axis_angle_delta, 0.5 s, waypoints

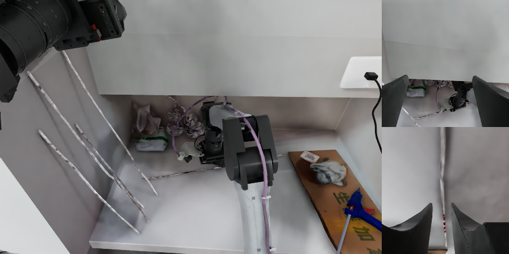R 444 -122 32, 5 1 -100, 97 24 5, 24. L 238 131 602, 99 -12 6, -13 -97 21, 87. Camera -163 -23 720, 76 1 -65, 1 -100 0

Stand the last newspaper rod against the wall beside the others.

right position: -0.1 -0.1 -2.3; rotation: -0.09 0.97 0.23 0.3; gripper: 2.3
left rotation: 0.78 0.62 0.05 0.2
